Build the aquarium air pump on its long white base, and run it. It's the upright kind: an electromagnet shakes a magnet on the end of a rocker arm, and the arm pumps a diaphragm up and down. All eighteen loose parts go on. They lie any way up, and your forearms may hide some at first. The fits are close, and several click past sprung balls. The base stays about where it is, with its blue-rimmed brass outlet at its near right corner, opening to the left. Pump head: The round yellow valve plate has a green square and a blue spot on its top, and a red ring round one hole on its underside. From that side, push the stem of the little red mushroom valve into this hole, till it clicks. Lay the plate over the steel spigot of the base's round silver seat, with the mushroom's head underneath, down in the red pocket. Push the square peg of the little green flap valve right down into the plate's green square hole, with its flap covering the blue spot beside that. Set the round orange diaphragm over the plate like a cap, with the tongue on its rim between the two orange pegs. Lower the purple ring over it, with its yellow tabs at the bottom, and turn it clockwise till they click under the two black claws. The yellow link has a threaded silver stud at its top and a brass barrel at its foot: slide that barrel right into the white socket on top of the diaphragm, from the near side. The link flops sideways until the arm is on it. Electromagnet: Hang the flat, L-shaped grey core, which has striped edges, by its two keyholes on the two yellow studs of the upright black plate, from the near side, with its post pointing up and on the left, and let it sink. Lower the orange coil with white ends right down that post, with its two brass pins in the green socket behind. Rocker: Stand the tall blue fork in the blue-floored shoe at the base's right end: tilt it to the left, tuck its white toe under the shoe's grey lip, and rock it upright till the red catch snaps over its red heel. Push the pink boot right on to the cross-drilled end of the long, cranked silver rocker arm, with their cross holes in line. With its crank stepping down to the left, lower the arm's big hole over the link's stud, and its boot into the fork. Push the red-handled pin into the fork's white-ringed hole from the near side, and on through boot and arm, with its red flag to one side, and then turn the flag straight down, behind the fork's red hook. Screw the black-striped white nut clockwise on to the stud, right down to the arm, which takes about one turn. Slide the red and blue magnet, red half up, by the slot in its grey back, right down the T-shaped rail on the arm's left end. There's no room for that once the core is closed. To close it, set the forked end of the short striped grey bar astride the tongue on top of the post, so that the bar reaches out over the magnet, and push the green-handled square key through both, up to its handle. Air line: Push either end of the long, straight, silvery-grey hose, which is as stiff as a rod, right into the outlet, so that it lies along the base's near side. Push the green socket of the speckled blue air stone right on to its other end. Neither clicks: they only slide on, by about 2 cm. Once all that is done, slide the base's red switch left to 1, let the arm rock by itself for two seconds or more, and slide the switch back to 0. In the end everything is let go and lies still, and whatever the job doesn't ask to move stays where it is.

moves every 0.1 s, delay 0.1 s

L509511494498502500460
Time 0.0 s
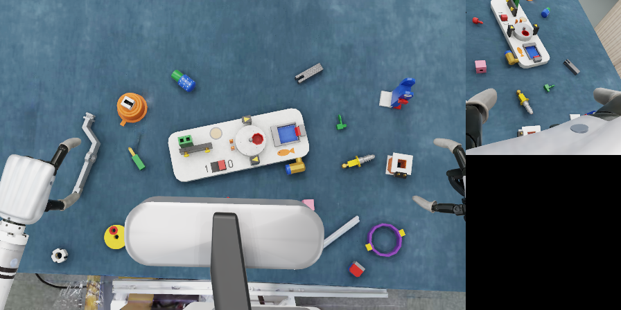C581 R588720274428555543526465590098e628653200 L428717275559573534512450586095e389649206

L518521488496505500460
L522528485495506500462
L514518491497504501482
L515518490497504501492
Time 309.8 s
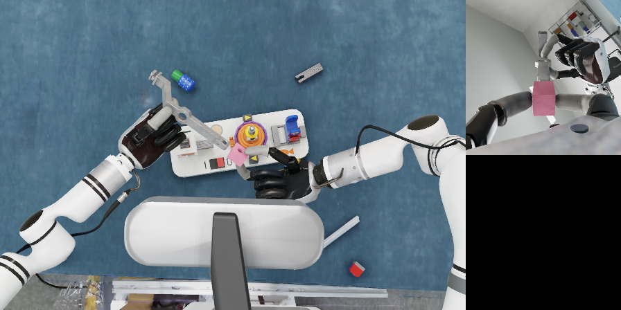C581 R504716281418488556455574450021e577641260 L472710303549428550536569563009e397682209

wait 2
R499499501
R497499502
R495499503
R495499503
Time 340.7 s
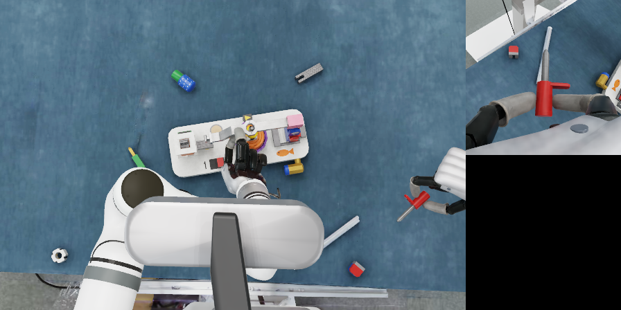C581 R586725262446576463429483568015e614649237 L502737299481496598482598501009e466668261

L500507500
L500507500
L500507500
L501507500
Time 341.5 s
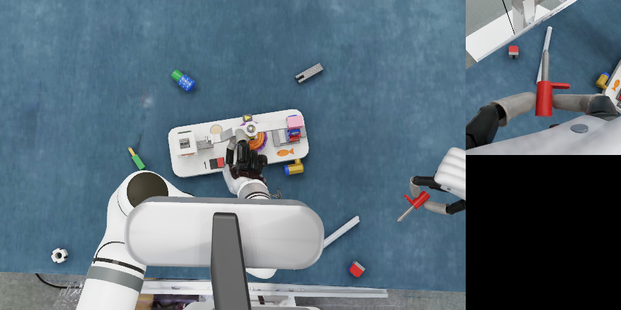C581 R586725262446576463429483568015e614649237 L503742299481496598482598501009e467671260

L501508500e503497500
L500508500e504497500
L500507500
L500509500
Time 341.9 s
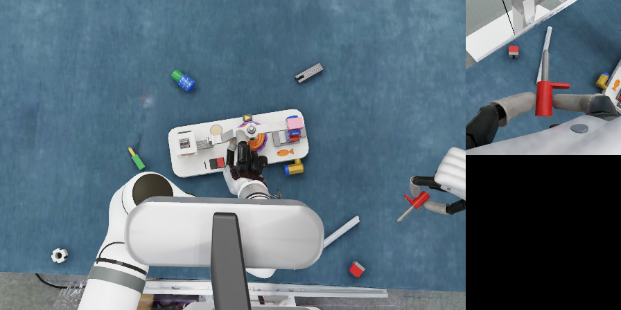C581 R586725262446576463429483568015e614649237 L503744299481496598482598501009e468671259

L501506500
L500506500
L500507500
L500507499
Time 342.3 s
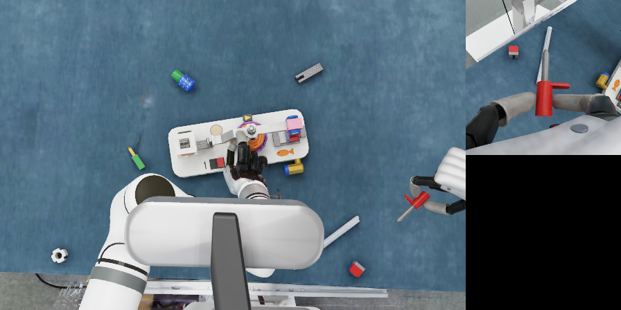C581 R586725262446576463429483568015e614649237 L503747299482495598482598501009e469672259

L500506498e503497500
L499508497e504496500
L499508497
L498508496
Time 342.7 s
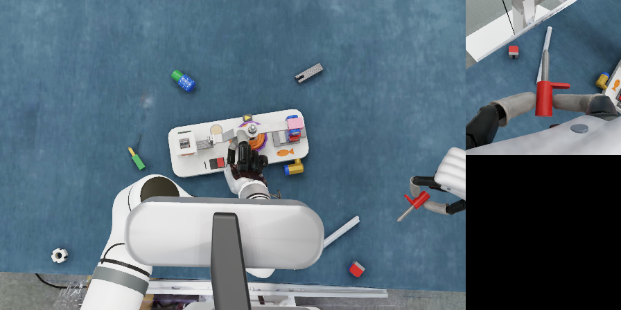C581 R586725262446576463429483568015e614649237 L503747300482494598482598503009e470671259

L498506496
L498505497
L498505496
L498505496
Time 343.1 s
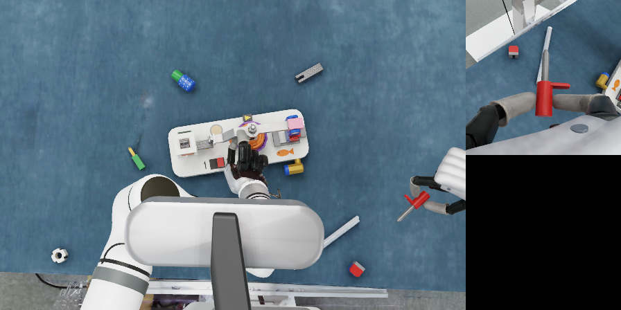C581 R586725262446576463429483568015e614649237 L503747300482494598482598503009e470671259

L498505496
L498505497
L499505497
L499505497
L499505497
L499505497
L499505496
L499505496
L498505497
L499505497
L499505496
R499500501e500499500 L499505496
R497498507502501501490e499500501 L499505497
R493494514504503503490e499500501 L499505497
R489491522506505505490e498501502 L499505496
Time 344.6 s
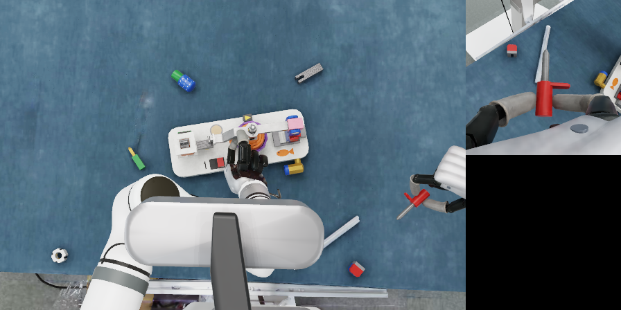C581 R586724264445576465430481569015e614649238 L503747300482494598482598503009e470671259

R486488528508506506490e498502503 L499505496
R485485535510508507490e497502503 L499505497
R484480540511509509490e497503503 L499505497
R484476544512510511490e497504504 L499505496
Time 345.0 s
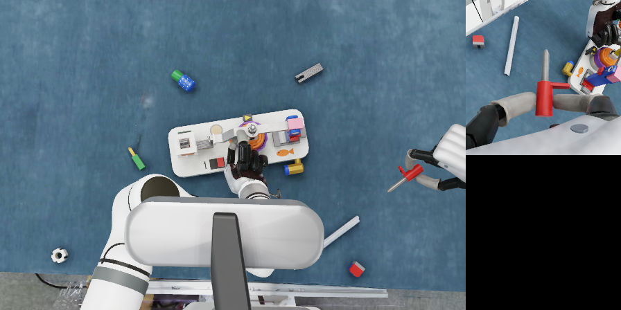C581 R580718278435574483440464572015e613649239 L503747300482494598482598503009e470671259

R485471547513512512490e496504504 L499505496
R487467548513514513490e496503505 L499505497
R490463549513515515490e495503505 L499505497
R494461550512517516490e495504505 L499505496
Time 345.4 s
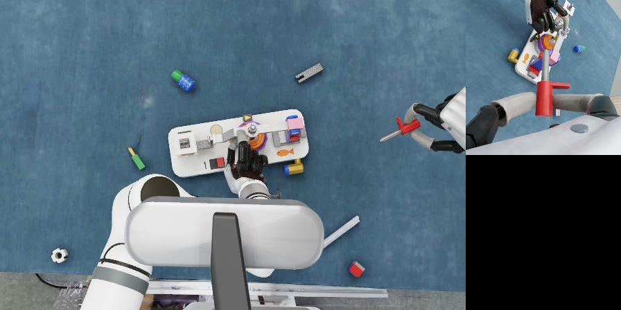C581 R577706296424564506459444572015e612650240 L503747300482494598482598503009e470671259

R499460549511518517490e495504506 L499505496
R504459546510519518490e494504506 L499505496
R510461543509520519490e494504506 L499505496
R515464539507521521490e494505506 L499505497
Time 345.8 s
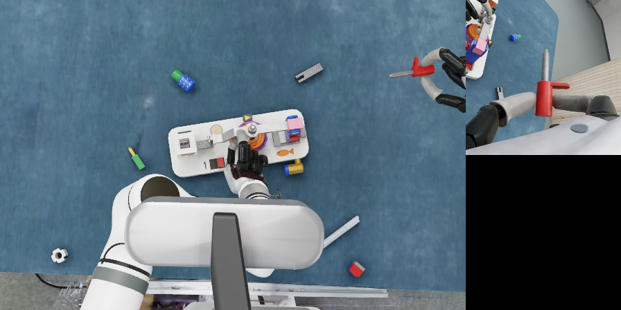C581 R578690315417542536493427568015e610652242 L503747300482494598482598503009e470671259

R520470535505522522490e493505506 L499505497
R524477531502522522490e493504506 L499505496
R526485527499521523490e493504506 L499505496
R526494522497520524490e492505506 L499505496
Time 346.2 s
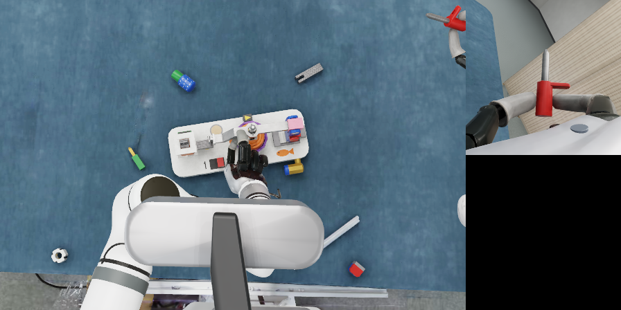C581 R587678329424514564535426558015e608653245 L503747300482494598482598503009e470671259

R525505517495520524490e492506507 L499505496
R522515512492519525490e491506507 L499505496
R516524508490517525490e492505506 L499505496
R510533503487516524490e492505506 L499505497
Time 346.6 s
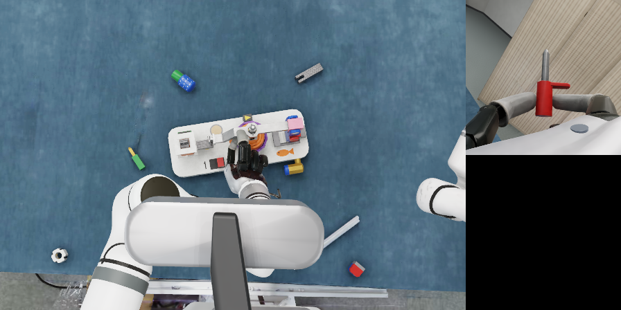C581 R598680335444497583572448547015e605655247 L503747300482494598482598503009e470671259

R502540498485514524490e491504506 L499505496
R493545494483511524490e491504506 L499505496
R484549489482509524490e492504505 L499505496
R476550484481507523490e491505505 L499505496
